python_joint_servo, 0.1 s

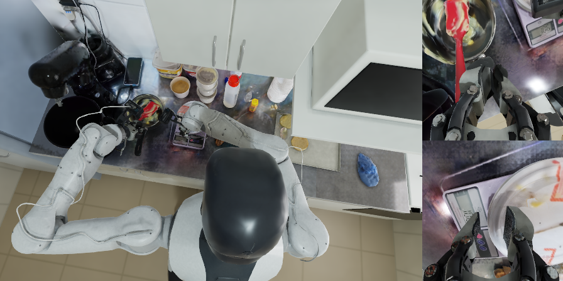R joints -1 -102 0 -55 -10 0 69, 445 188 53, 13 31 -94, 93 -38 0, 33. L joints 15 8 -21 -119 -2 -11 -51, 398 358 165, 49 -30 -82, -53 -85 0, 0. Camera 53 51 1118, 30 0 -95, 4 -100 1
right.servo_j([-0.016, -1.774, -0.001, -0.953, -0.167, -0.002, 1.202])
right.gripper.move(0.033)
left.servo_j([0.257, 0.138, -0.372, -2.072, -0.039, -0.200, -0.891])
left.gripper.move(0.000)

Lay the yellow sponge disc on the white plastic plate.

right.servo_j([-0.017, -1.776, 0.000, -0.954, -0.166, 0.000, 1.203])
right.gripper.move(0.034)
